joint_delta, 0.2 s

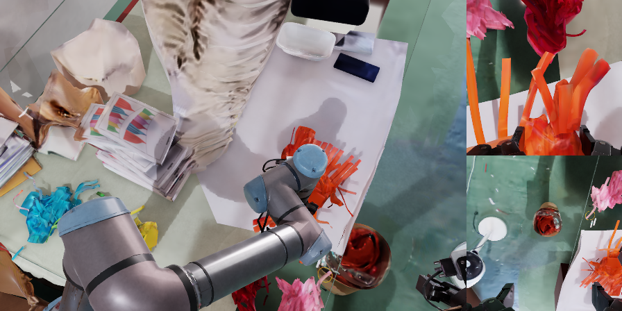R joints 44 -127 110 -94 -70 -41, 373 -344 425, 50 -2 -87, 1 100 -1, 88. L joints 50 -64 92 -115 -87 -27, 566 -14 92, 0 7 -100, 23 97 6, 66. Camera 87 -8 1255, 45 14 -88, 30 -95 0

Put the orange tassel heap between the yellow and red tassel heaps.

L498477526496500497461
